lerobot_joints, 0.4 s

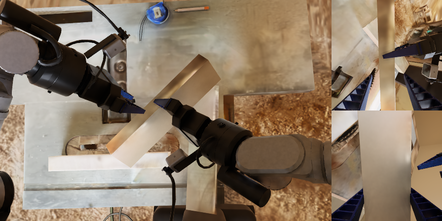R joints -89 -51 102 -119 -4 28 -83, 382 76 139, 34 73 -59, 45 43 79, 77. L joints -65 56 -39 -69 113 93 103, 395 136 204, -21 -64 -74, -56 -54 62, 64. Camera 305 -5 873, 11 11 -99, 0 -99 -11
{"right_j1.pos": -89.3, "right_j2.pos": -51.2, "right_j3.pos": 101.9, "right_j4.pos": -119.1, "right_j5.pos": -3.7, "right_j6.pos": 28.2, "right_j7.pos": -82.9, "right_grip.pos": 74, "left_j1.pos": -64.9, "left_j2.pos": 56.1, "left_j3.pos": -39.2, "left_j4.pos": -69.4, "left_j5.pos": 113.0, "left_j6.pos": 93.4, "left_j7.pos": 103.2, "left_grip.pos": 62}

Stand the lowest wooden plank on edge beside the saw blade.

{"right_j1.pos": -89.4, "right_j2.pos": -51.2, "right_j3.pos": 101.8, "right_j4.pos": -119.3, "right_j5.pos": -3.7, "right_j6.pos": 28.3, "right_j7.pos": -83.0, "right_grip.pos": 58, "left_j1.pos": -63.0, "left_j2.pos": 54.8, "left_j3.pos": -40.7, "left_j4.pos": -73.3, "left_j5.pos": 111.2, "left_j6.pos": 88.8, "left_j7.pos": 101.2, "left_grip.pos": 54}
